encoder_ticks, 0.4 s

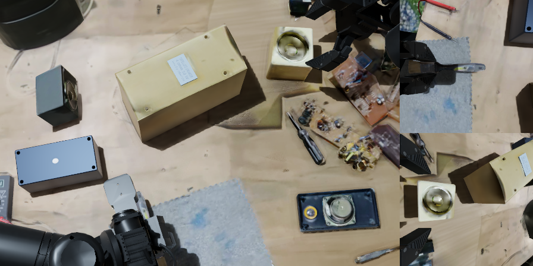R joints -64 -43 60 -52 -13 12 77, 604 -285 100, 9 49 -87, 98 -19 0, 108. L joints -92 46 -125 -148 158 -29 70, 216 89 59, -6 -1 -100, 21 -98 0, 27. Camera 154 6 1054, 28 -4 -96, -13 -99 0
1319,1560,2728,1453,1905,2188,2924,108,1004,2573,625,365,3849,1714,2842,27

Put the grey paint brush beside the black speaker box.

1319,1560,2728,1453,1905,2188,2924,108,853,2691,545,486,3783,2209,2766,0
